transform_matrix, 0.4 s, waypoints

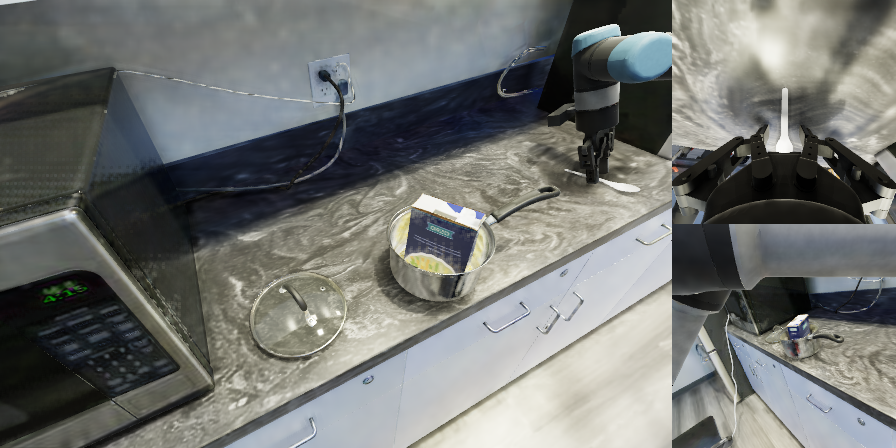R 643 -345 24, -39 -8 -92, 21 -98 -1, 48. Camera 341 467 492, 68 -30 -67, -47 -88 -8
matrix: 0.898 0.212 -0.387 0.643 0.198 -0.977 -0.076 -0.345 -0.394 -0.008 -0.919 0.024; gripper: 0.048

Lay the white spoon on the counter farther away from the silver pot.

matrix: 0.901 0.207 -0.381 0.644 0.192 -0.978 -0.077 -0.345 -0.389 -0.004 -0.921 0.051; gripper: 0.050
